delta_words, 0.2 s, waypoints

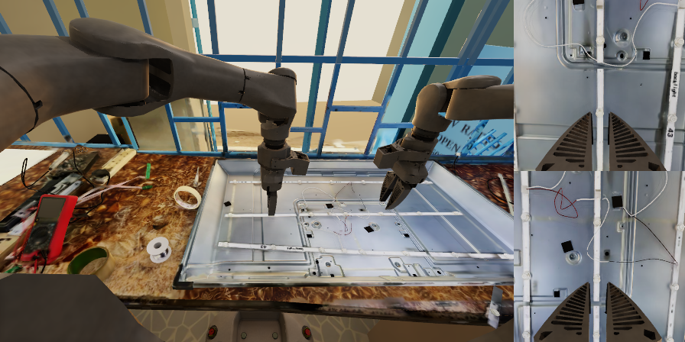R 432 480 490, 0 100 0, -3 0 100, 28. L 51 499 476, 0 100 0, 3 0 -100, 28. Base. Camera 545, 1 59 81, 100 -1 0

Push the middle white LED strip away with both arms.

R right 1 down 15 near 8 tipnear 1 close 5 L left 1 down 8 near 3 tipleft 1 close 5 B500500500
